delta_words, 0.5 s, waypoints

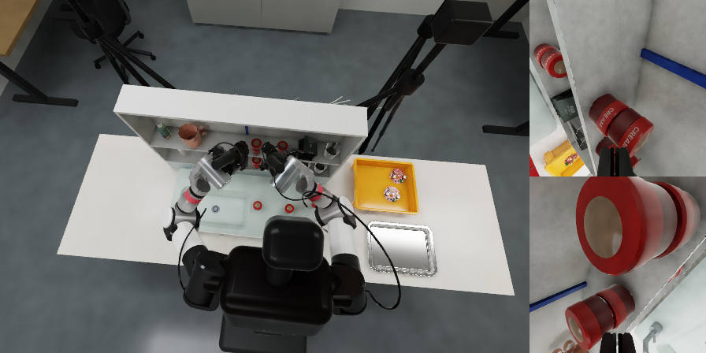R 18 937 427, -27 73 63, 24 68 -69, 0. L -76 932 432, 25 70 67, 3 -69 72, 0. Camera 1331, 1 95 32, 100 -1 0

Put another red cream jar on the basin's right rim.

R left 2 down 9 away 37 tipaway 0 L right 7 down 9 away 38 tipaway 0
